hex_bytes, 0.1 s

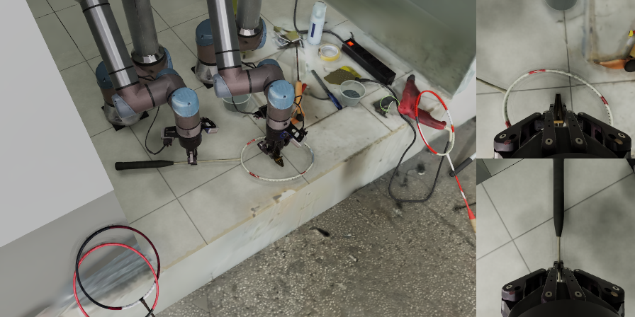R -155 1188 834, 0 100 0, -6 0 100, 7. L 127 1188 867, 1 100 0, 88 -1 48, 21. Camera 1223, 0 82 58, 100 0 0

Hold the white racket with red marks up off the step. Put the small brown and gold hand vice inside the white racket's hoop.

80080280A800800800FFF7FC7FF809800800800FE7
